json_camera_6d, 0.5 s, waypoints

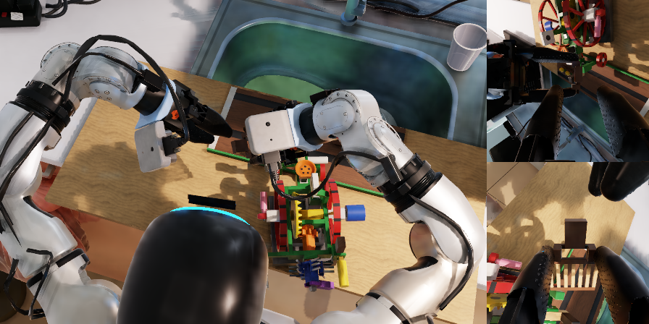R 15 -27 768, -69 19 70, -21 -98 5, 37. L -39 -39 735, 71 39 59, -69 18 70, 32. Camera 860, 0 -47 -88
{"right": {"position": [0.015, -0.027, 0.768], "rotation": [-0.692, 0.117, -0.712, -0.215, -0.976, 0.048], "gripper": 0.037}, "left": {"position": [-0.039, -0.039, 0.735], "rotation": [-0.165, 0.902, -0.398, -0.688, 0.184, 0.703], "gripper": 0.032}}

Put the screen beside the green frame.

{"right": {"position": [0.015, -0.027, 0.767], "rotation": [-0.692, 0.118, -0.713, -0.215, -0.976, 0.047], "gripper": 0.000}, "left": {"position": [-0.030, -0.035, 0.744], "rotation": [-0.161, 0.902, -0.400, -0.689, 0.187, 0.700], "gripper": 0.028}}
